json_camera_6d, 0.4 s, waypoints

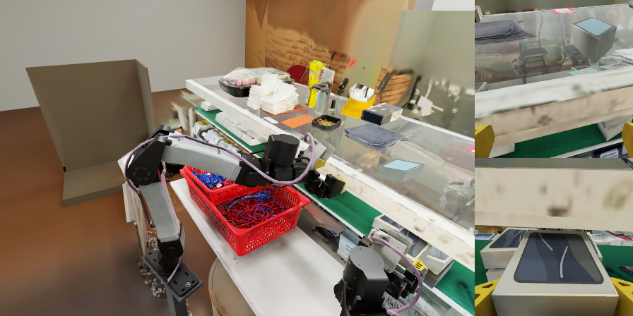R 363 214 595, 83 -29 49, 56 38 -73, 70. L 260 41 733, 94 1 34, 29 49 -82, 93. Camera 579, 0 -87 -49
{"right": {"position": [0.363, 0.214, 0.595], "rotation": [-0.029, -0.880, -0.474, 0.564, 0.378, -0.735], "gripper": 0.070}, "left": {"position": [0.260, 0.041, 0.733], "rotation": [0.173, -0.870, -0.461, 0.293, 0.492, -0.819], "gripper": 0.093}}

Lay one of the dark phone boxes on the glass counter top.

{"right": {"position": [0.317, 0.189, 0.633], "rotation": [-0.012, -0.837, -0.547, 0.530, 0.459, -0.713], "gripper": 0.029}, "left": {"position": [0.216, 0.030, 0.783], "rotation": [0.213, -0.855, -0.473, 0.052, 0.493, -0.868], "gripper": 0.094}}
